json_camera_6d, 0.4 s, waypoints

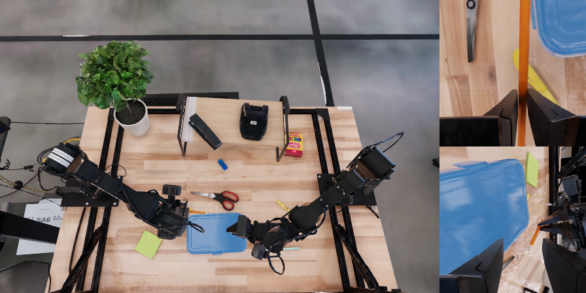R 45 281 885, -85 16 50, -51 -46 -72, 30. L -153 232 971, 26 18 95, -8 98 -16, 6. Camera 1051, 1 -42 -91
{"right": {"position": [0.045, 0.281, 0.885], "rotation": [-0.116, 0.872, -0.476, -0.510, -0.464, -0.724], "gripper": 0.030}, "left": {"position": [-0.153, 0.232, 0.971], "rotation": [0.963, 0.036, -0.267, -0.082, 0.983, -0.162], "gripper": 0.006}}

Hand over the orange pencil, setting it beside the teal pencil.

{"right": {"position": [0.030, 0.272, 0.879], "rotation": [0.005, 0.909, -0.418, -0.450, -0.371, -0.812], "gripper": 0.030}, "left": {"position": [-0.125, 0.232, 0.959], "rotation": [0.864, 0.262, -0.430, -0.278, 0.960, 0.026], "gripper": 0.000}}
